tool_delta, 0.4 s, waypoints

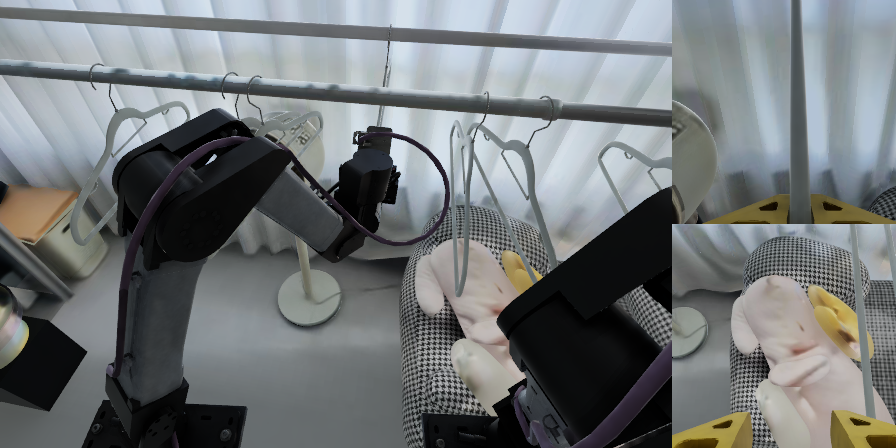R 423 363 292, 8 66 75, 99 1 -11, 29. L 65 437 555, 18 14 97, 98 1 -18, 6. Camera 568, -1 74 67, 100 1 0

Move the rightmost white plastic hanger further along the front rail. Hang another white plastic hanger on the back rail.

R496425508512522492501 L496499486501488501494
